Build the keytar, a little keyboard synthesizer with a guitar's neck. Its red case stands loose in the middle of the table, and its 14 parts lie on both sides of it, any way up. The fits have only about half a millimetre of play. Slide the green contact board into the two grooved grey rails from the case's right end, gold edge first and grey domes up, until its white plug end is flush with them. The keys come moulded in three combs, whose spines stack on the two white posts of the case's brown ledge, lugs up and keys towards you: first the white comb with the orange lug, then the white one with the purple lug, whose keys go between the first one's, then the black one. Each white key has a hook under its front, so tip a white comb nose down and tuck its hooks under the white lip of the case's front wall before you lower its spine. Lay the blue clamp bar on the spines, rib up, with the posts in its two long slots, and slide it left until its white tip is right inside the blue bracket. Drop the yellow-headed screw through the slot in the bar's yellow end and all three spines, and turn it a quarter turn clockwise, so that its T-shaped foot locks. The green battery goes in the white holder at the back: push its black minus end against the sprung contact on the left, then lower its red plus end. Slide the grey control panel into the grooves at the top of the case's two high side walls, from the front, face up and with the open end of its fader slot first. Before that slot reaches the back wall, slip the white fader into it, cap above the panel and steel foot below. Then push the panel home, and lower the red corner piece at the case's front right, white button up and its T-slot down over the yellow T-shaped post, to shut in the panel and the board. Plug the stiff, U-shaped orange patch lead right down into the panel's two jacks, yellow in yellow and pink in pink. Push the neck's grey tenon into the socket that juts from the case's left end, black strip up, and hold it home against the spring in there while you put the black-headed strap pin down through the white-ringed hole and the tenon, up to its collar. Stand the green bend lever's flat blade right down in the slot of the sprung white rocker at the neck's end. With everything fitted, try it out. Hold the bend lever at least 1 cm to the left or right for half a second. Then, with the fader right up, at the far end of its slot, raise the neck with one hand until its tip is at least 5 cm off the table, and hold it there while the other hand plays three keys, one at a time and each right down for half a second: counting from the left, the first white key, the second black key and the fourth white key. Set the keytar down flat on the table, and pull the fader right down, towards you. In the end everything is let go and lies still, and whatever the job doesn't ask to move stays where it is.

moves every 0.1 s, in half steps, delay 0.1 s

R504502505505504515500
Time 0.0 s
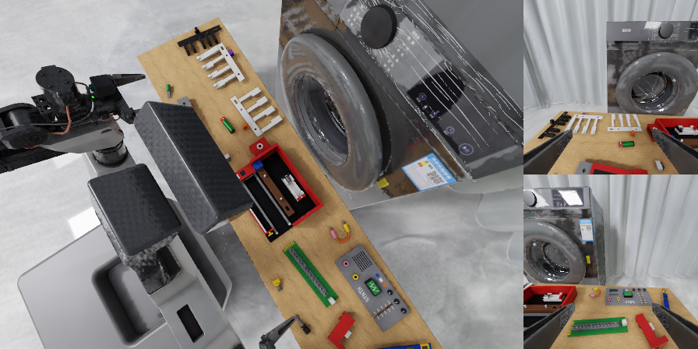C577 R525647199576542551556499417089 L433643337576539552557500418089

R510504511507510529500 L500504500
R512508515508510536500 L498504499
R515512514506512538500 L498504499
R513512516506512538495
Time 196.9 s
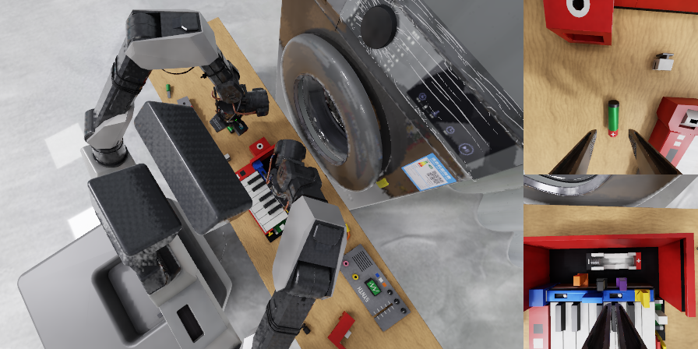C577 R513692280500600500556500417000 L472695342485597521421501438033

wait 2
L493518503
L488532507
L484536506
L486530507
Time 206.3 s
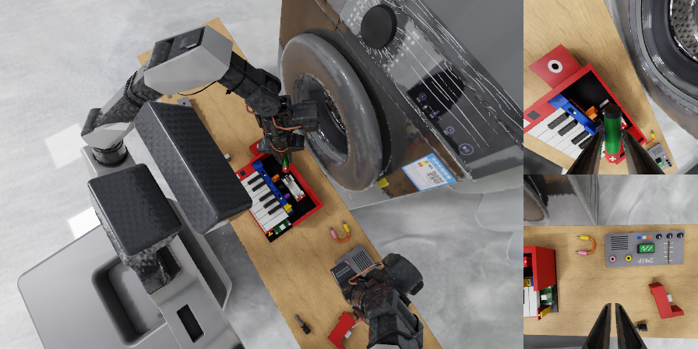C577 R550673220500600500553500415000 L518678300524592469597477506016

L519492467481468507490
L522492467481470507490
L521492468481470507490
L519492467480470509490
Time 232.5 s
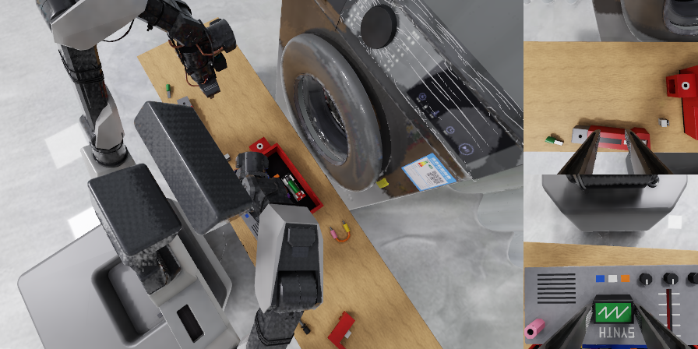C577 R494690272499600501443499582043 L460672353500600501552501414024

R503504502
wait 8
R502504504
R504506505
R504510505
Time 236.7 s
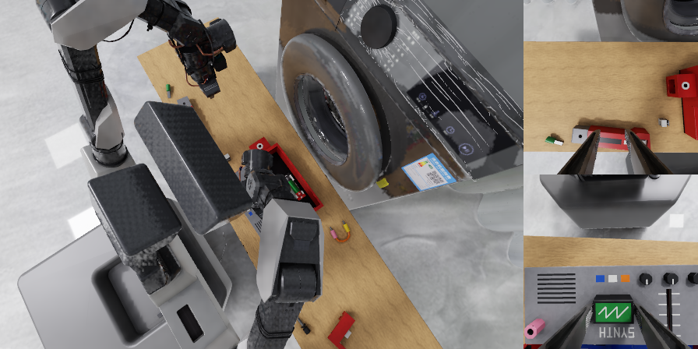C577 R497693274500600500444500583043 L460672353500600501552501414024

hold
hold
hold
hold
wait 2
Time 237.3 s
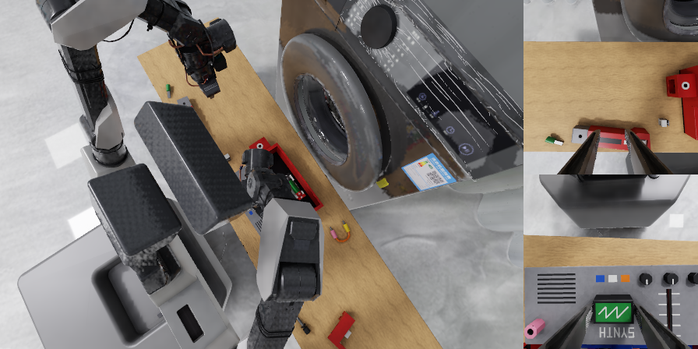C577 R497693275500600500444500583043 L460672353500600501552501414024

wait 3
R502500501
R503500502
R505500503
R505500503
R505500503
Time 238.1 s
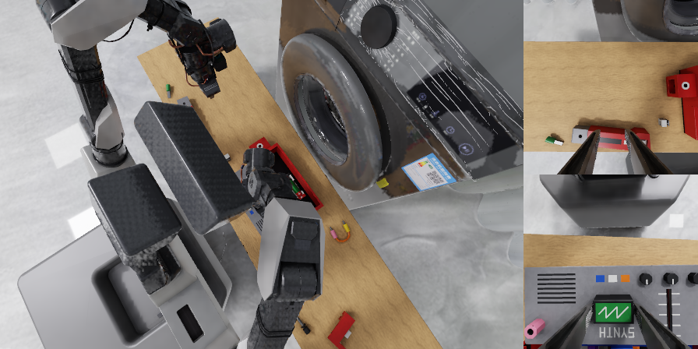C577 R498693275500600500444500583043 L460672353500600501552501414024

R505500503
R507500504
R507500504
R506500506
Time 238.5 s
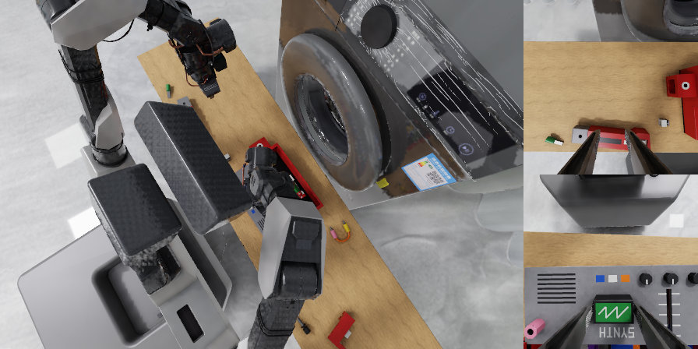C577 R499693276500600499444500583043 L460672353500600501552501414024

R506500506
R506500506
R506500506
R504500505
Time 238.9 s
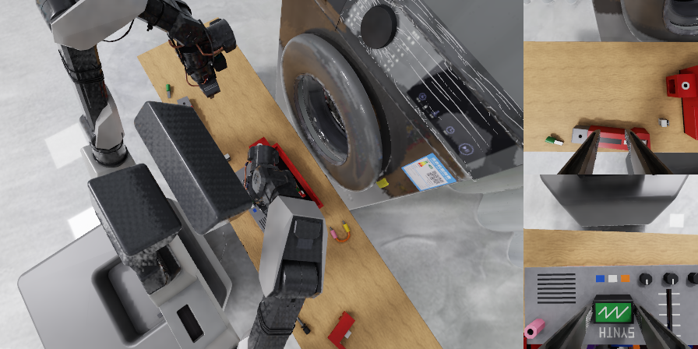C577 R500693276500600499444501583043 L460672353500600501552501414024

hold
hold
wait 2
R507498504
R512498508
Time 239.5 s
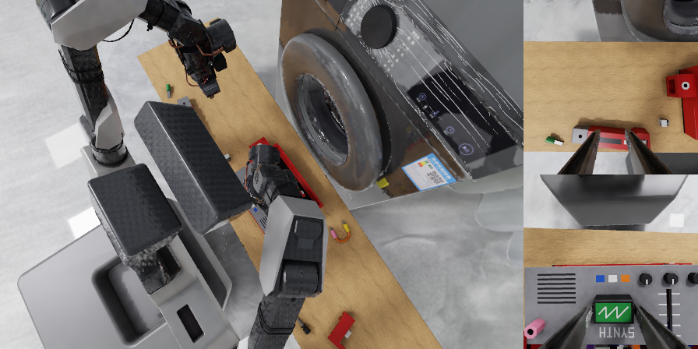C577 R501693277500600499444501583043 L460672353500600501552501414024

R517500511
R520500513
R522500514
R523500515
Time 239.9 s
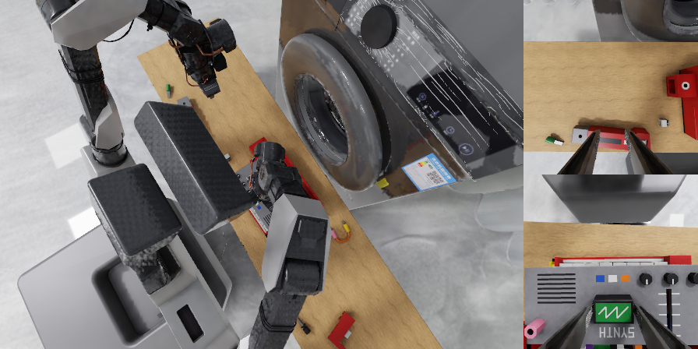C577 R504693279500600499444500583043 L460672353500600501552501414024

R522500514
R520500513
R517500511
R510500507
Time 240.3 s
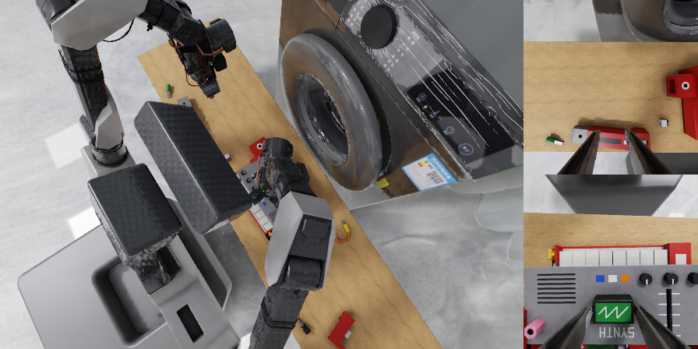C577 R508693282500600499444500583043 L460672353500600501552501414024

R508500505
R508500505
R514500507
R513500506
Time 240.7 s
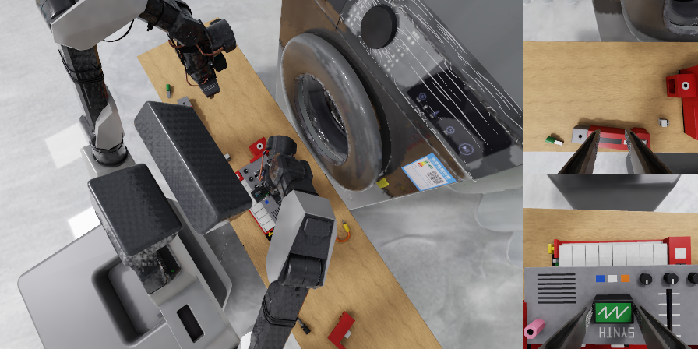C577 R510693283500600500444500583043 L460672353500600501552501414024

R508500503
hold
hold
hold
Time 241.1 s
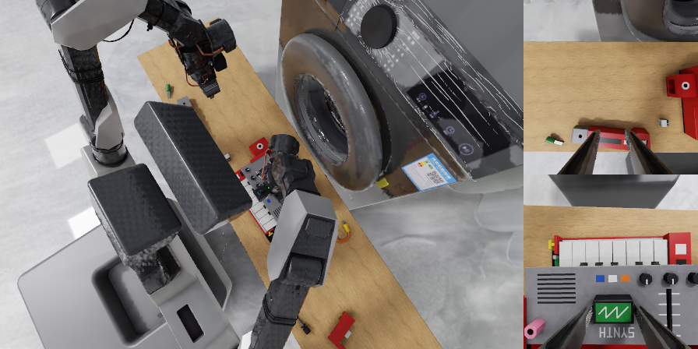C577 R510693283500600500444500583043 L460672353500600501552501414024

R502500501500500500514
R500500500500500500513
R501500498500500500510
hold
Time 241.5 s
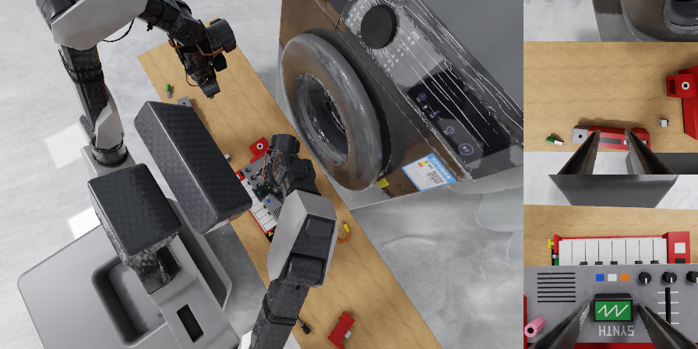C577 R511693284500600500444500583055 L460672353500600501552501414024

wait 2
R498496499
R498490499
R499482502
R499474502
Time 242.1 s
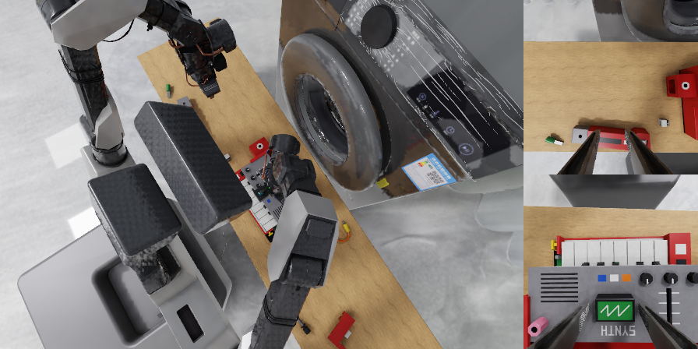C577 R511692283499600499444501583055 L460672353500600501552501414024

R498456503
R497440505
R497456508
R500480507
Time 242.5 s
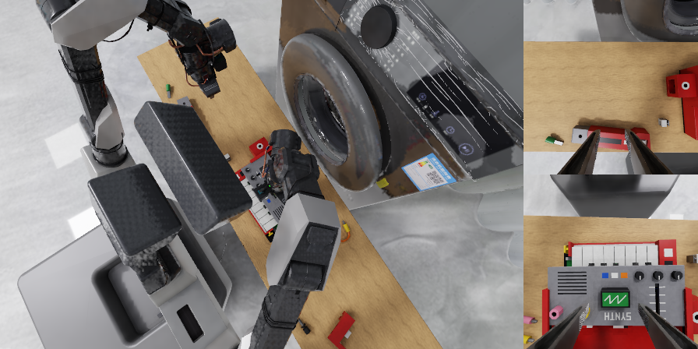C577 R511683284499600500444499583055 L460672353500600501552501414024

hold
hold
hold
L503508492498514492500
L505516482496528481500
